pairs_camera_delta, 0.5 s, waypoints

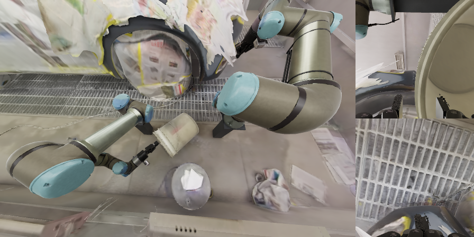R 403 -423 667, -3 18 98, -98 17 -6, 0. L -175 208 834, 73 -62 29, 1 44 90, 40. Camera 1147, -2 -43 -90

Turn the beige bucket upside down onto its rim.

R: position x=-22 y=+16 z=+19 rotation rx=-3.1 ry=-1.0 rz=-2.3 grip=-1 | L: position x=-6 y=+4 z=-6 rotation rx=-0.2 ry=-0.1 rz=+0.0 grip=-1
